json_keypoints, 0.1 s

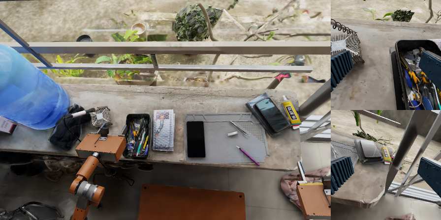R 392 -400 143, 94 -1 -35, 10 -96 27, 88. L 498 344 93, 80 -8 -59, -4 -100 8, 88. Camera 304 33 870, 34 12 -93, 8 -99 -10
{"right": {"points": [279.2, -399.7, 184.6, 386.5, -348.6, 128.0, 396.9, -451.9, 157.6]}, "left": {"points": [401.2, 353.0, 163.7, 495.7, 290.2, 97.1, 499.8, 397.8, 88.9]}}

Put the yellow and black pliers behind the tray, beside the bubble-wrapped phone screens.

{"right": {"points": [278.8, -401.6, 182.7, 386.1, -350.8, 126.1, 396.4, -454.1, 155.8]}, "left": {"points": [431.1, 319.7, 169.1, 510.3, 248.8, 91.6, 521.3, 355.6, 80.3]}}
